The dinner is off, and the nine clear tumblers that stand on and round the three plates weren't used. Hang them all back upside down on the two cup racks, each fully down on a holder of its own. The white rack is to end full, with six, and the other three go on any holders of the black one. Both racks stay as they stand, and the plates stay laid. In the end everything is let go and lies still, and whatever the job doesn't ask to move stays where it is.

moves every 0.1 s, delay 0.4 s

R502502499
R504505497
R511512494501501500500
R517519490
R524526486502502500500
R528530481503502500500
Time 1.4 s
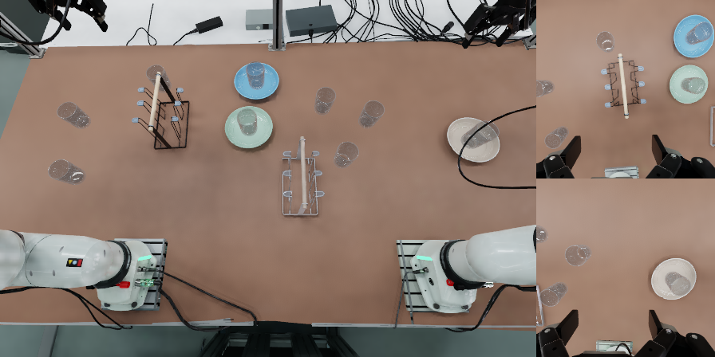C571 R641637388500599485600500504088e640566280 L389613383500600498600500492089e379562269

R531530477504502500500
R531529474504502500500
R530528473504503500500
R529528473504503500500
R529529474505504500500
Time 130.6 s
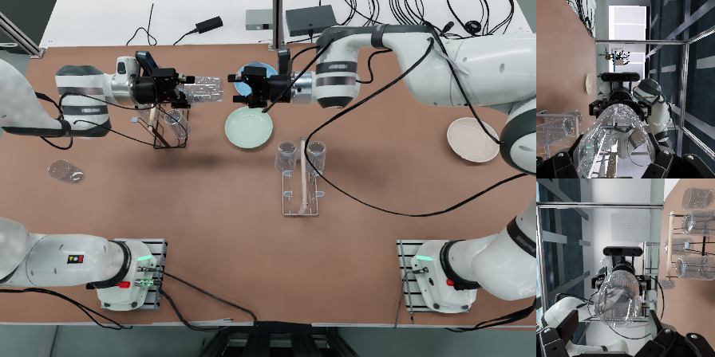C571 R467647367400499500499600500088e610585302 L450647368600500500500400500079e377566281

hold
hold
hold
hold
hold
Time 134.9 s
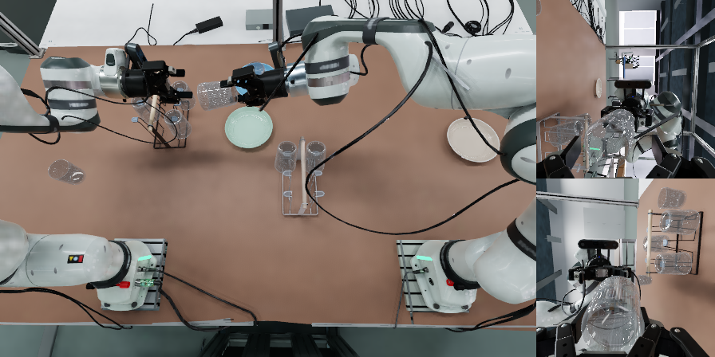C571 R468650365404527497527596501068e608582296 L442647374599514503514401500089e377565278

R542505463502493476490 L516534532504501530500
R542505462502492476490 L516534534504501529500
R542505460502490477490 L516536537504502529500
R543505460502489478490 L517539540505503528500
R543506460502488478490 L518541543505504527500
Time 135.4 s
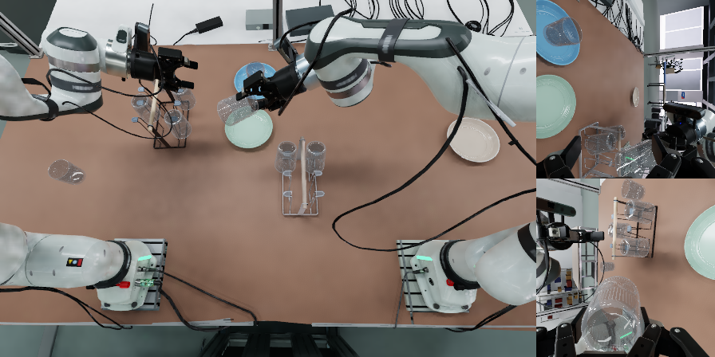C571 R481651355418557492557582507068e614572284 L447653385588547507547412498089e380565276

R544506460502488479490 L520543546506504526500
R543506460503487480490 L520543547506504525500
R543506460504487481490 L521543547507505524500
R543506460504486481490 L521543547508506523500
R543505460505485482490 L521543547508507522500
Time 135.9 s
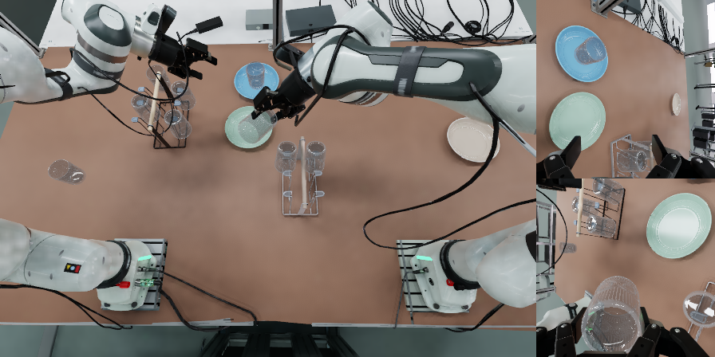C571 R495654343441579487577561520068e618567275 L455659396568573512574433493089e385567281

R543505460505484483490 L519544547509507521500
R543505460506483484490 L518545548509508520500
R543506459506483485490 L517546547509508519500
R543507459506482486490 L517547547510509519500
R544508459506480487490 L516549546510509518500
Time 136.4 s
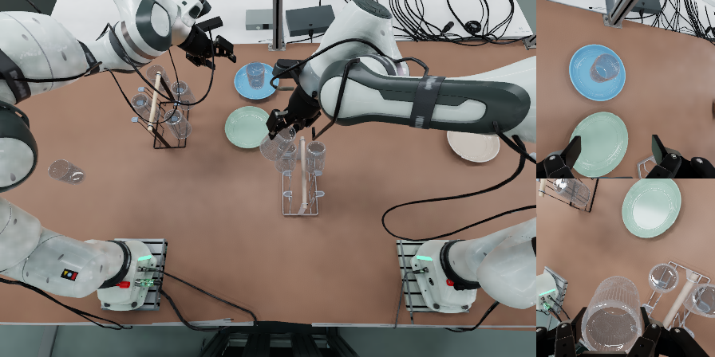C571 R508656331464592485584539539068e622565268 L464667409547587517588456483089e393573292

R545508460507479488490 L516550545510510517500
R545509461507477489490 L515553544511511516500
R545510461507476490490 L514555542511512515500
R536507470504482493490 L507547533508509512500
R534508474504483494490 L504547528507509511500
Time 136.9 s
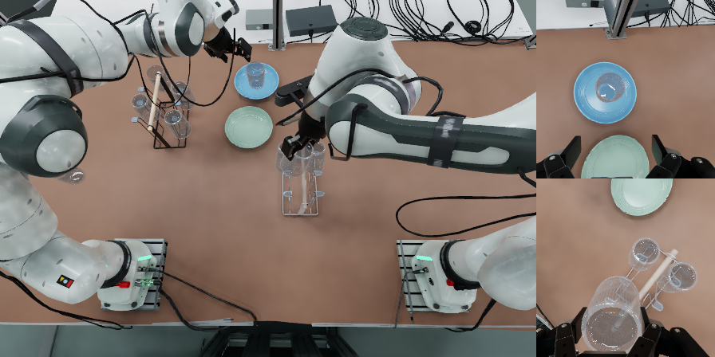C571 R519659320482598489580521556068e626563261 L472675420533591524592474473089e401582301

R532508478503484494490 L500545525507509510500
R530509479503484495490 L499543523507509510500
R524507483502487496490 L497538518505508508500
R520507485502489497490 L496537515504508508500
R518506487502490498490 L494536513504508508500
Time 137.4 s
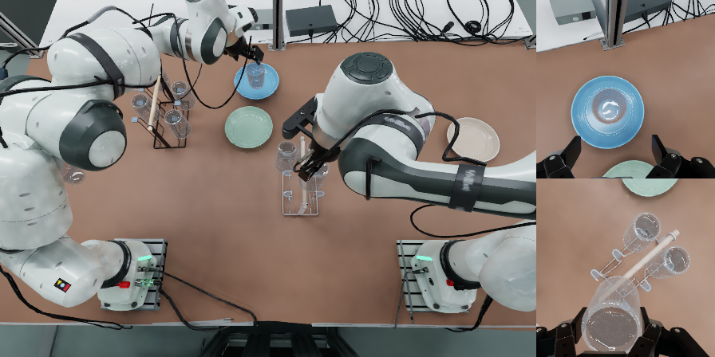C571 R530663310494600496566507574068e631562252 L479686430525591532592488462089e409594308

R516507489501490498490 L493535512504508508500
R515507490501491498490 L493535511504508507500
R514506491501491499490 L493535511503508507500
R512504492501492499490 L493533510503507507500
R512504492501493499490 L493532509503507507500
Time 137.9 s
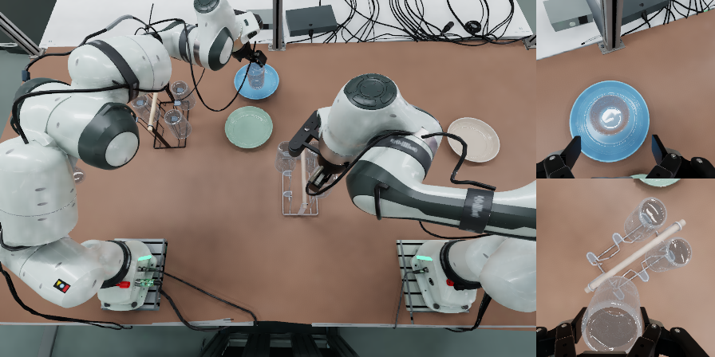C571 R535665305498600498559502581068e634561248 L481692433524591535591492459089e412598310

R512504492501493499490 L493532509503507507500
R511504493500494499490 L492531508503507507500
R510502494500494500490 L492529508502506507500
R509501495500495500490 L491527507502506506500
R508499496500495500490 L491525507502506506500
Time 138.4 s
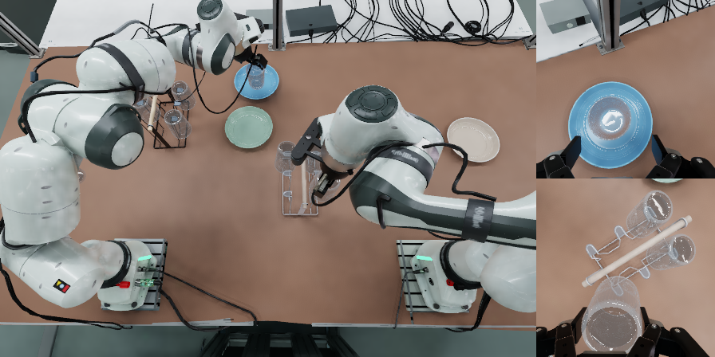C571 R537668303500600500554500584068e635561247 L481695434524590536590494456089e413600311

R508499496500496500490 L491525507501505506500
R507499496499496499490 L491525506501505506500
R507499496499496499490 L492523506501504505500
R507499496499497499490 L496516505501503503500
R506499496 L498507504
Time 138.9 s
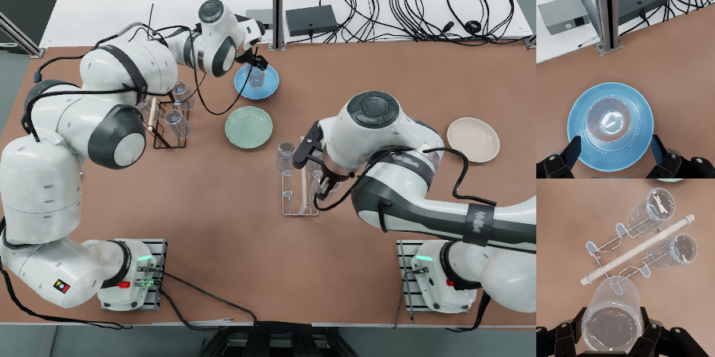C571 R538669303500600500553500585068e636561246 L481697434523590537589496454089e413602312

R504498496 L500499502
R502498497 L500495500
R500499498 L499494499
R499500498 L498497498
R498500498 L497498497
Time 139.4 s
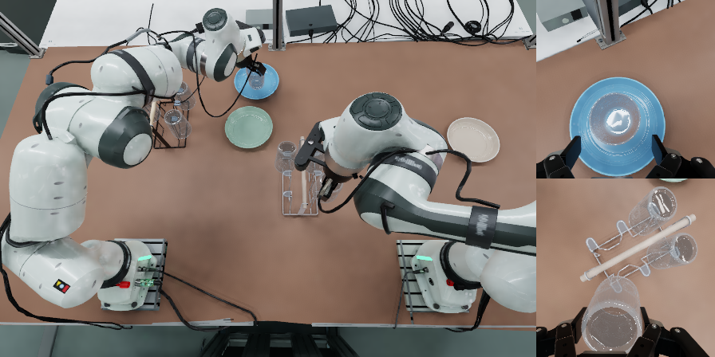C571 R539669302500600501550499587068e636561245 L480704436521591537587500451089e414605314

R498500499 L497499496
R498500499 L498499496
R498500500 L498499496
L499499495
L499499495
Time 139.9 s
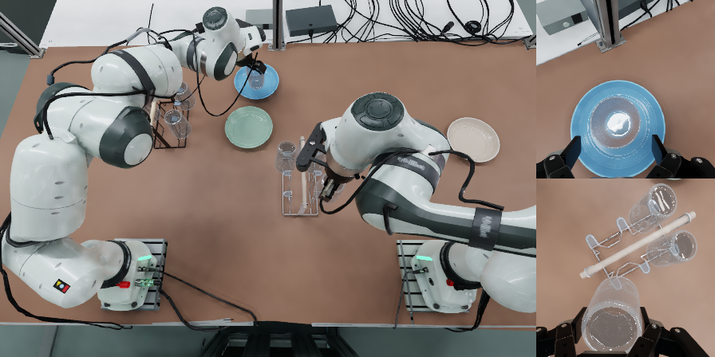C571 R540668302501600501550499587068e637562244 L480703437521590538587500451089e414606314

L499500495
L499500495
L500500496
L500500497
hold
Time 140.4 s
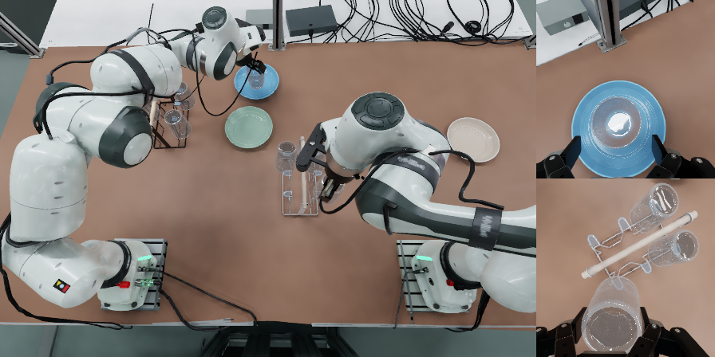C571 R540669302501600500550500587068e637562244 L479703437521590538587500451089e414605314

hold
hold
hold
hold
hold
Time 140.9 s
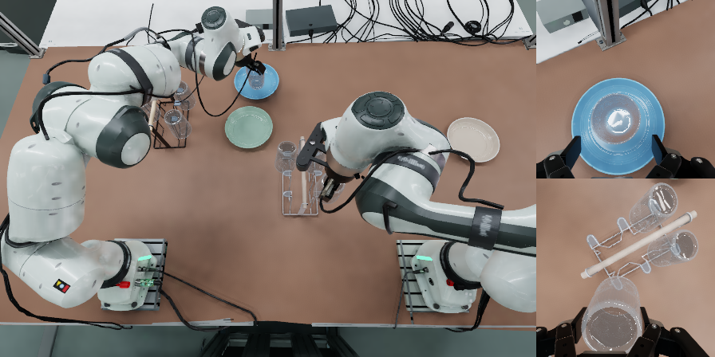C571 R540669302501600500550500586068e637562244 L479703436521591537587500451089e413604313

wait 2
R498506500 L499505502
R496510500 L497509502
R496516500 L499516505
R496520500 L502522508
R495526501 L508527515
R497531501 L513531522
R498538500 L517529529
R500543499 L518528533
R501545499503501501490 L517522532
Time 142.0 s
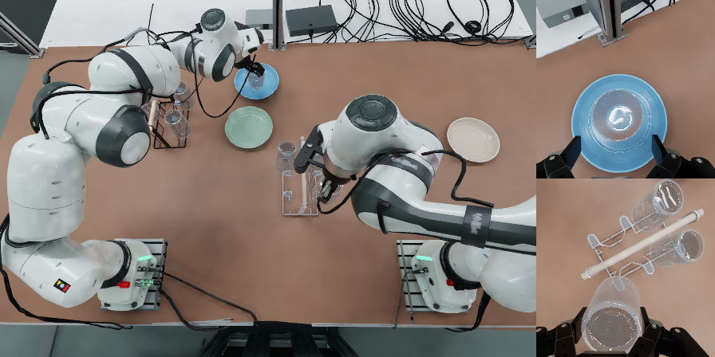C571 R539672301501600498550501587068e634561247 L478706435520591535587500452089e413607315

R502545499503502501490 L516516530
R503542500504502500490 L513510523
R503538501504502500490 L511506517
R503533501504501499490 L509505512
R503528501504501499490 L508504509
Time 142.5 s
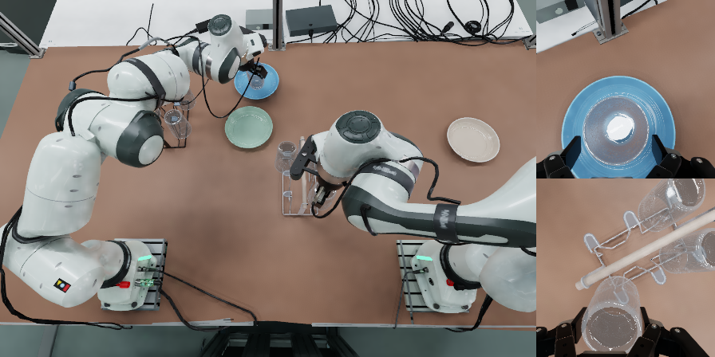C571 R537684300500600497549503587068e630562252 L481714440520591535587500451089e415616318

R503519502505501499490 L507504507
R504512502505501500490 L506505506
R504507502505501500490 L506504506501500500494
R505504503505501500490 L505501506501500500494
R505504503505501500490 L504498505501500500489
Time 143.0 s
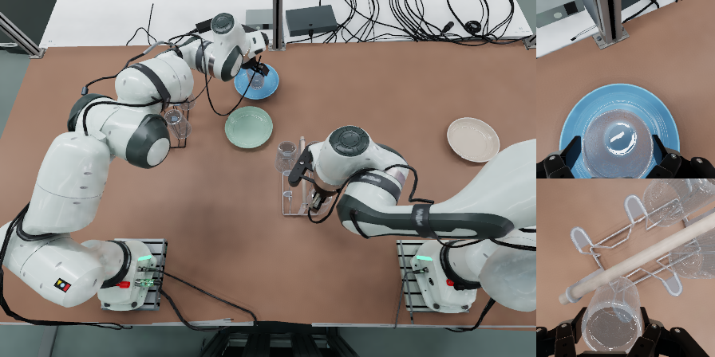C571 R537696299500600496549504587068e625563258 L482715444520591536587500451089e416622320

R505504502505501500490 L503496504501500500495
R505503501504501500514 L501496501500500500482
R505502500503501500507 L500496500500499500485
R504499500502500500507 L500496499500499500460
R503497500 L500496499500500500460
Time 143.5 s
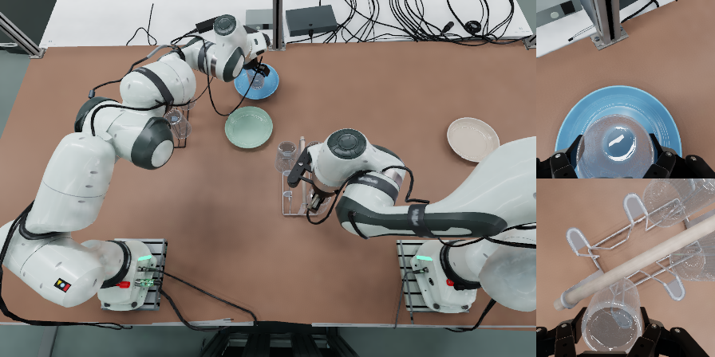C571 R536697300500600497550502587068e624563259 L483716445521591536587500451081e416626321

R503491500 L500491499500500500460
R503486499 L500486499
R503472499498501500500 L500472498
R503460498496502501500 L499459497499499499490
R501448498492506503500 L498444494497497496490
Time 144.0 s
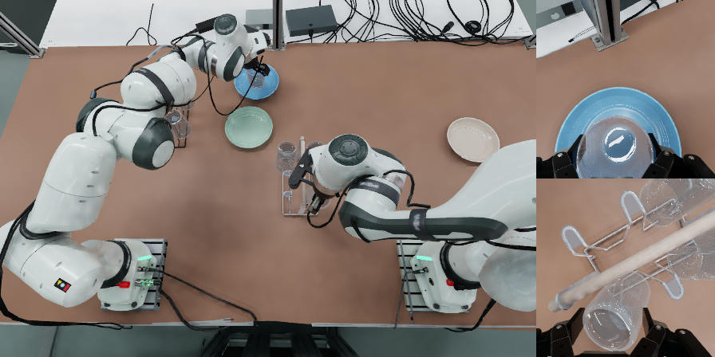C571 R537698300500600500550500587075e625563257 L484716446521591537587500451080e416626321

R498441499488508506500 L497434490496495494490
R496441502484510510514 L495431482493493490490
R493446505481512513514 L494433473491492487490
R490453511480513515512 L493441461489491483490
R488458516479513516500 L492447451489491481490
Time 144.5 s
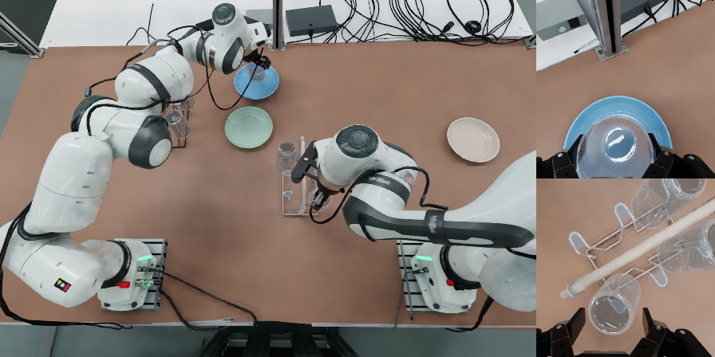C571 R538688301499600500555501584075e629562252 L485706447522590538588499453079e415622320

R485464520480512516500 L491457444489492480490
R484467524481512516500 L491463441490493480490
R484475519485508513500 L490475448492495484490
R482477522486508515500 L489478448493496483490
R479479526485509517500 L489479447494496481490
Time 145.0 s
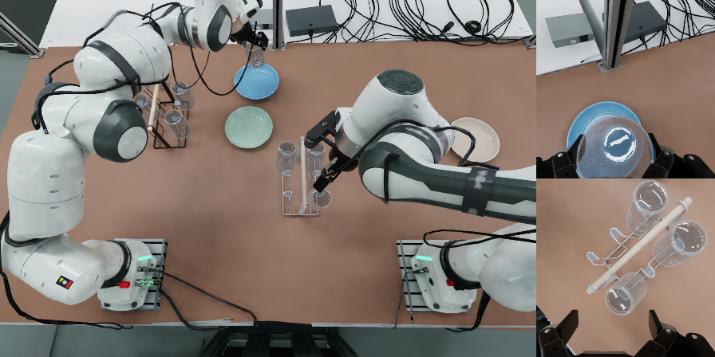C571 R537669307480596482569527567088e637561247 L484680441534588533591478464079e409603315

R481484521487506514500 L489485457496497485490
R481486528487507515500 L486485454496497485490
R478486533486509517500 L486483452496496483490
R475485540486511521500 L487481448495496480490
R475486546487512522500 L484482446495496479490
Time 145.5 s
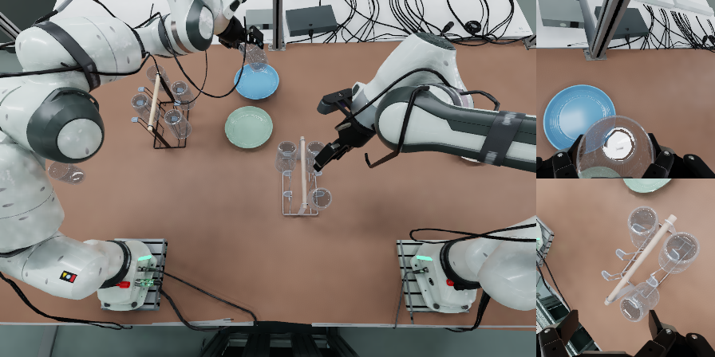C571 R535661315463590476573544552088e638561249 L484671429549582528587458473079e400589308

R475488550488513523500 L482483446496495479490
R475489552489514523500 L481484447496495480490
R474490553491514524500 L482486449496495481490
R474491554492514524500 L483487449496495481490
R473492555494515524500 L485486451496496480490
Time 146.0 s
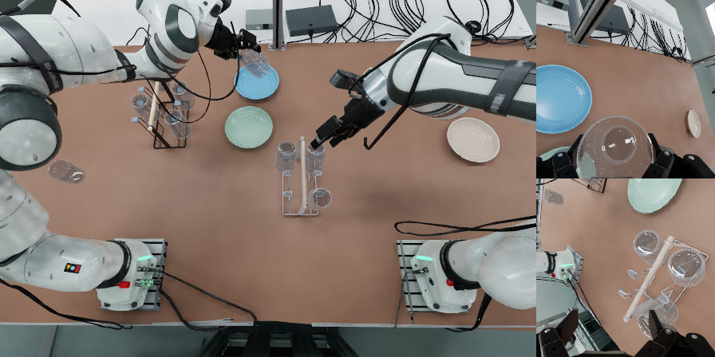C571 R531655328439575473568567531088e636561255 L484664414570568524572433481079e391578299

R473493557495515524500 L485486453496496479490
R473493557497515524500 L486486456496496479490
R473493558498516524500 L487485458497495479490
R472494558499516524500 L490485461497495479490
R471494557500516524500 L493484463497494479490
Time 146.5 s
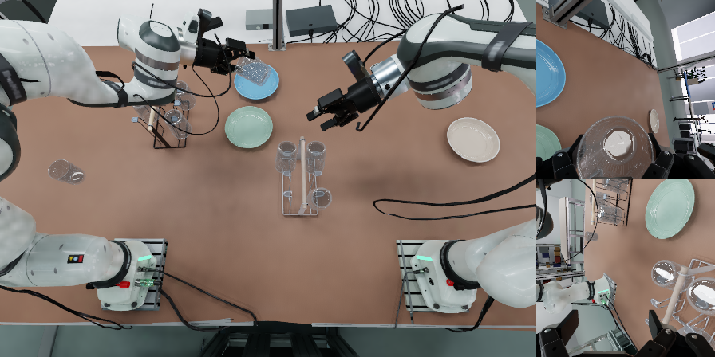C571 R525651343417552481551585510088e633562264 L483658399585548522551415489079e386571291

R477496545501511517500 L492489473499494486490
R476497541502510516500 L494490478499494487490
R476494538503510516500 L495489483499494487490
R475493536504511517500 L496489485499494486490
R479497528503508513500 L493493489500494490490
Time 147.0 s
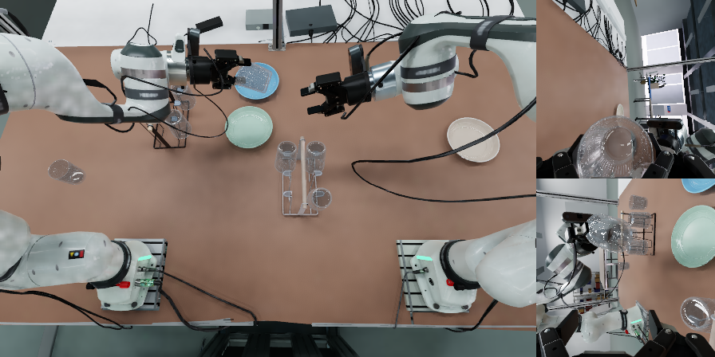C571 R519649357405530496530595499088e629564271 L484653387594526520528404495079e384568285

R479499524503507511500 L493495492500494492490
R480499523503506510500 L494495495501494493490
R480498522504506510500 L495495496501494493490
R481499521504506509500 L495496497501493493490
R482499521504506509500 L494498498500493493490
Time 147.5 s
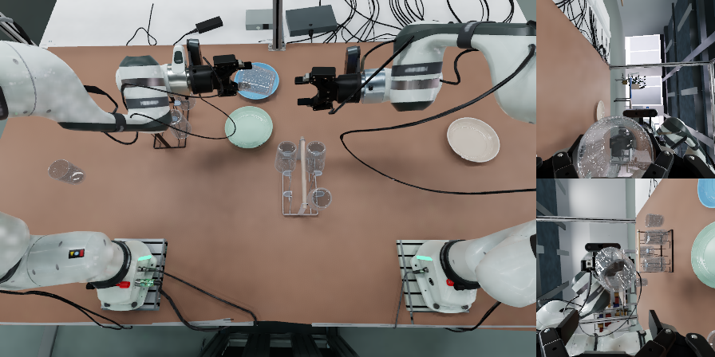C571 R513648365401515508515599496088e625566277 L487649381597512519512401499079e384567284

R484500520504505507500 L493500499500494495490
R484500519504505507500 L493501500500494495490
R483500519504505507500 L494501501501494494490
R485500518504505507500 L494502502501493495490
R487502516503504505500 L493504502501493496490
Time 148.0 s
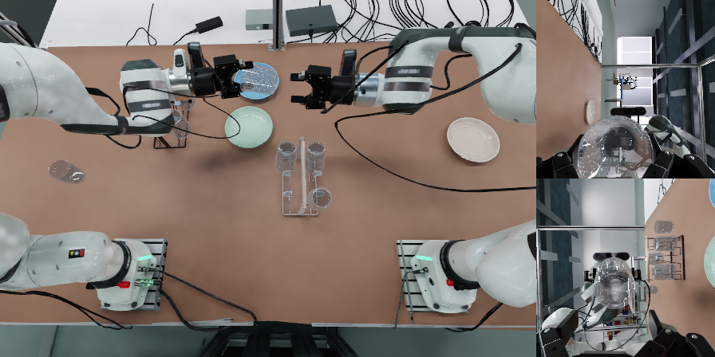C571 R509647368401507513507600497088e623567279 L489646379598505520505400500080e384567284

R489502515503503504500 L492505503501494497490
R491501515503503504500 L491505503501494498490
R491501515503503504500 L490505504501494498490
R491501515503503504500 L490505504501494498490
R492503513503502503500 L491505503501495499490
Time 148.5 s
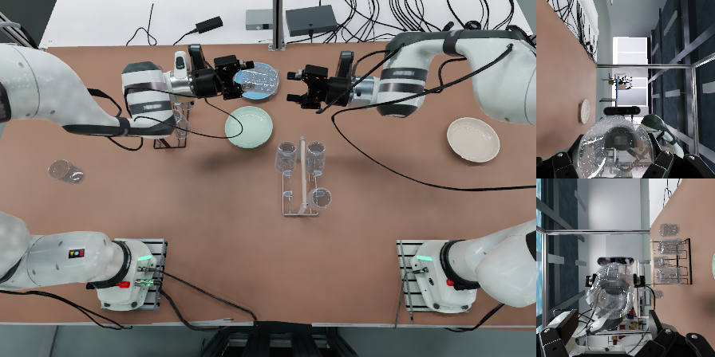C571 R507647369401504516503600497088e622568281 L490645379598502520502400501080e384568284

R494504509 L494502502500496499490
R497502506 L497500501
R500500503 L499497500
R502497500 L500497500
R503496499 L500497499
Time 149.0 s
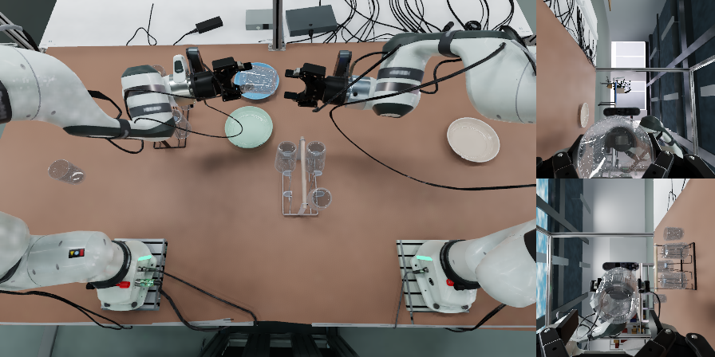C571 R505647372402500518500600499088e620570283 L488647380597501524501400500080e384568284

R503497498 L500497499
R502497497 L500497499
R502497497 L500498499
R502497496 L499498500
R502498497
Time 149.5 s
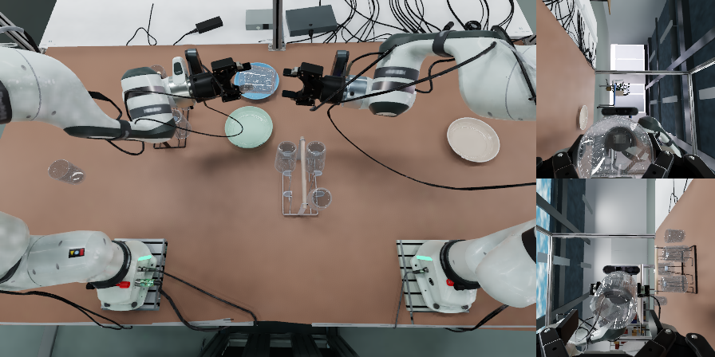C571 R504648373402500518500600500088e619571285 L487647380597500525500400501080e383568284

R503499497
R503500497
R503501497
R502502497
R502501498
hold
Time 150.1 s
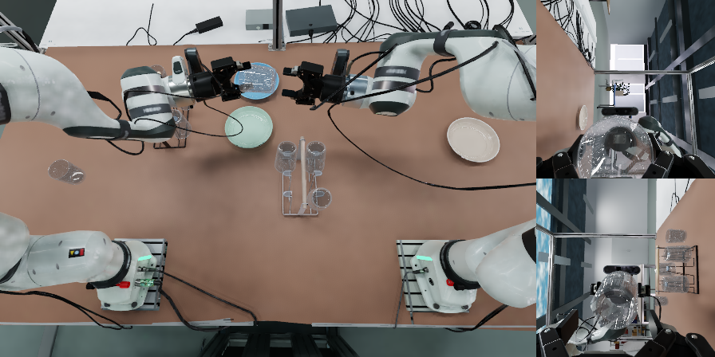C571 R504646373402499518499600501088e619570284 L488646380597500525500400500080e384567283

hold
hold
hold
hold
R491501503
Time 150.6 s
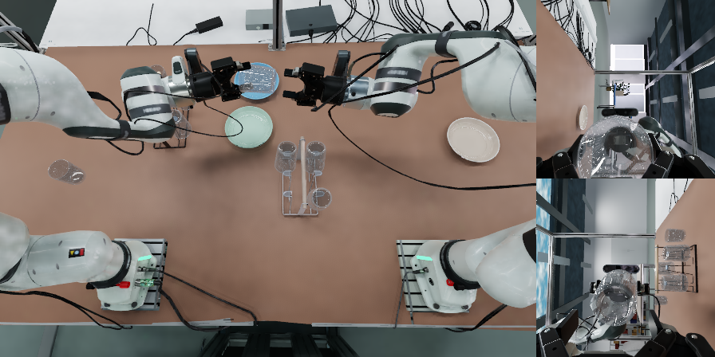C571 R505647372402500518500600500088e619570284 L487647380597500525500400500080e384567283

R482501505
R473501507
R465501510
R466503511
R469506513
R478508513
R484508513
R489507512
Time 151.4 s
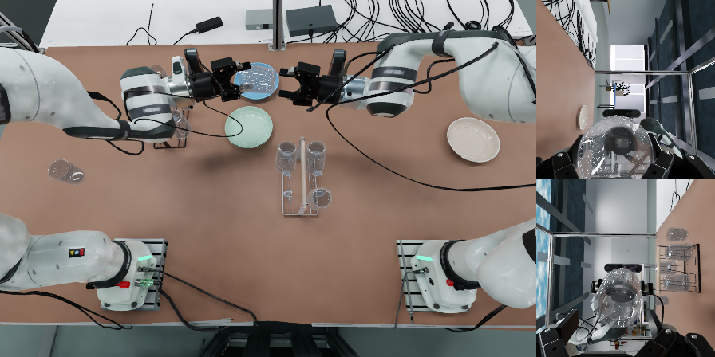C571 R501645372402500518500600501088e619570284 L487647380597500525500400501080e384567283

R490506510
R491505509499500500492 L501500499
R491505509499500500492
R491504508499500500484
R493504506499500500491
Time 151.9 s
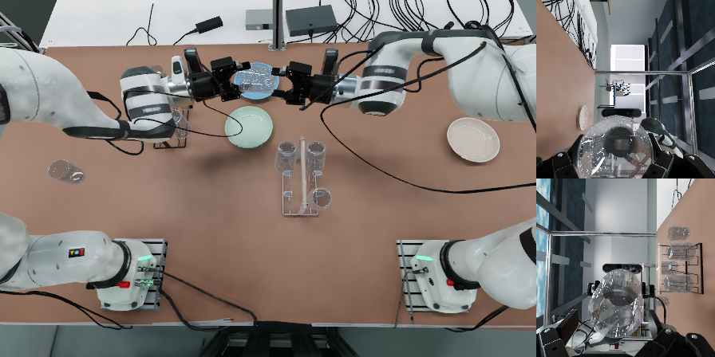C571 R496646372402500518500600501088e616572285 L487647380597500525500400501080e384567283

R496502504499500500486
R499500502500500500494 L501500499
R502499501500500500479 L501499499
R503499500500500500482 L502497498
R503499499500500500460 L502497498
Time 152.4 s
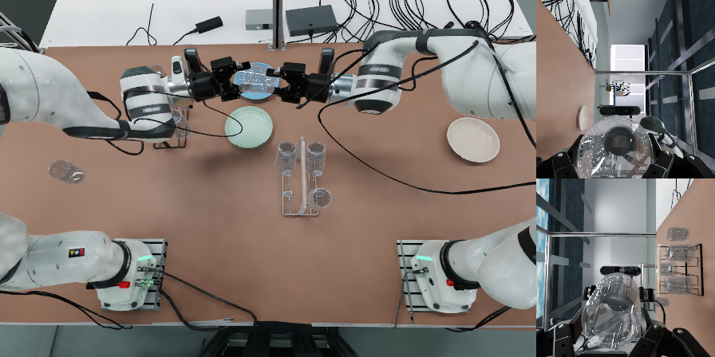C571 R494647375402500518500600500071e615573287 L487647380597500525500400501080e384567283

R503499499500500500460 L502497498
R503499499500500500460 L502497498501501499514
R503499499 L502497498501501499509
R503499499 L502497498501501499509
R503498499 L502498499501501500507
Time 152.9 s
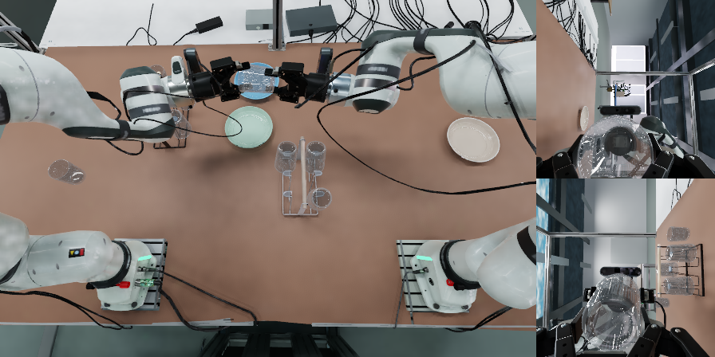C571 R493647375402500518500600500068e614574288 L487647380597501526501400501080e384567283

R505498498500499498490 L495501501
R507499497500498497490 L489502501
R515499495499496493490 L474504504500500503500
R523501493499494488490 L459505506501501506500
R521501493499495489490 L461505506501501505500
